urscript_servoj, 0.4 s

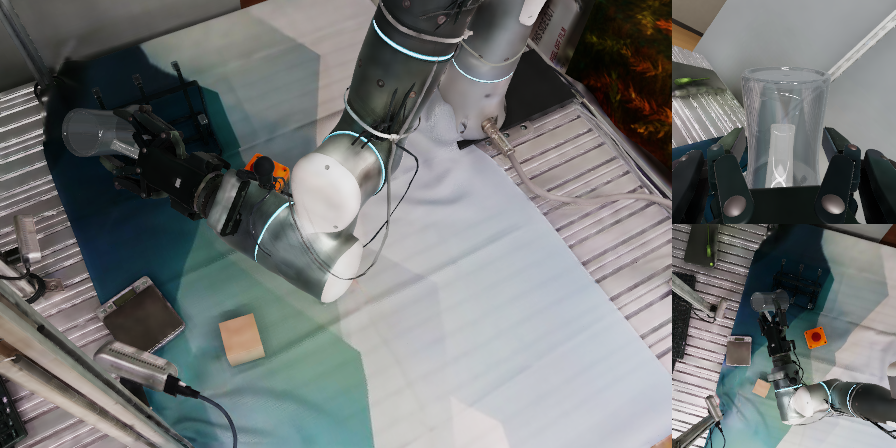R joints 33 -38 -7 121 -89 6 115, 674 -73 254, 49 -87 -3, -62 -37 69, 68. Camera 642 560 998, -24 -40 -88, -88 47 3
servoj([0.5771, -0.6648, -0.1276, 2.1173, -1.5567, 0.1118, 2.0111])
rq_move(69)

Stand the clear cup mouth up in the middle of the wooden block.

servoj([0.6890, -0.7382, -0.0716, 2.0333, -1.4505, 0.0174, 1.5090])
rq_move(178)
